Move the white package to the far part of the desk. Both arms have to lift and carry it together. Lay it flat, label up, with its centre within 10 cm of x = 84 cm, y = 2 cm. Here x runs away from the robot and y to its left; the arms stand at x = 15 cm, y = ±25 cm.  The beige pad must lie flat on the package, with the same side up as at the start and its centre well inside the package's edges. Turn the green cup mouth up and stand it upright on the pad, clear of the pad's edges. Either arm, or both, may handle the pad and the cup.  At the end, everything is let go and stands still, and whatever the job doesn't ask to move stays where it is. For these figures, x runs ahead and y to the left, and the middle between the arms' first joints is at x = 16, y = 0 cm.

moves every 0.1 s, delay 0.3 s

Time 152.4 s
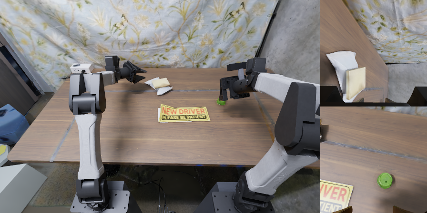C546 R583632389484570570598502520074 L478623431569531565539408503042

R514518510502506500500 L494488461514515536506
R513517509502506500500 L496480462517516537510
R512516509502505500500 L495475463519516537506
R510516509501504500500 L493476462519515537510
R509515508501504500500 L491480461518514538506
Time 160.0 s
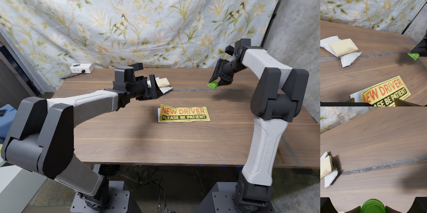C546 R566626409465578552585549484042 L497619382557535574579452462072

R465479471468513537500 L525468497510488468500
R465478473468513537500 L525468497510487468500
R464477475468512537500 L525471498509487468500
R464474478469512537500 L527477499507487470500
R464474479470512537500 L526481501505487471500
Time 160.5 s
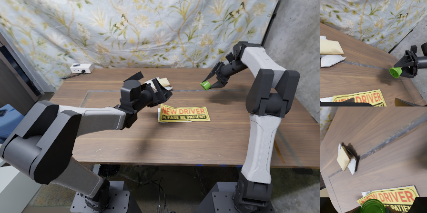C546 R555621402441573535558568454042 L508614377555511583565432466072

R461475478469512537500 L524480504505488474500
R460471478470513537500 L521480506505489477500
R456456482477512534500 L518480511504491481500
R454441485485511531500 L518477515504493485500
R467443492494507523500 L514476515504495488500
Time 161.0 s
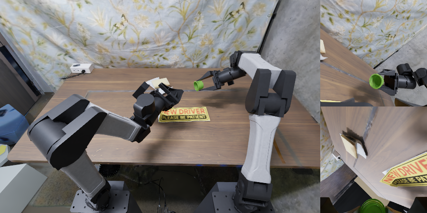C546 R544620397421557522520558421042 L520612375546493589548418469072

R482454495499504515500 L509479510504497491500
R494469498501502510500 L505487506502498494500
R500481495500502506500 L505493504501499496500
R501485492500501505500 L506494504501500497500
R501486490500500504500 L507494503501500497500
